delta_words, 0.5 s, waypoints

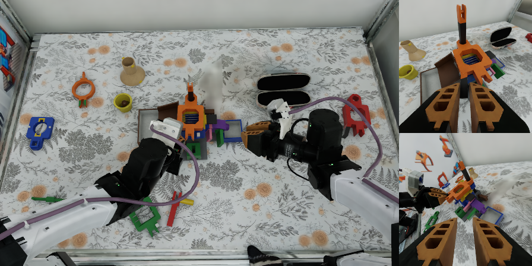R 112 701 320, -83 33 44, 55 44 71, 24. L -71 729 320, 32 50 80, 93 1 -38, 11. Camera 845, -1 91 42, 100 1 0

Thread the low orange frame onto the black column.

R right 0 open 1 L right 5 down 5 near 1 tipnear 1 ccw 3 close 11
